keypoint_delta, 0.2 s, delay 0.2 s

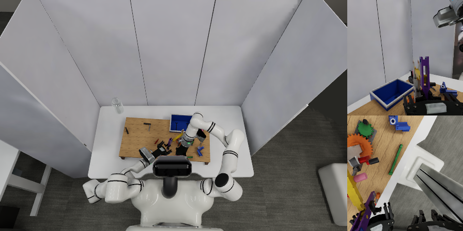R 53 1218 372, -27 88 -39, 47 -23 -85, 21. L -9 1280 482, 74 19 65, 66 2 -75, 10. Camera 1510, 2 87 48, 100 -2 0

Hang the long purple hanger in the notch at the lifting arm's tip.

R500500500503499496498501504 L507501505493499509506500494
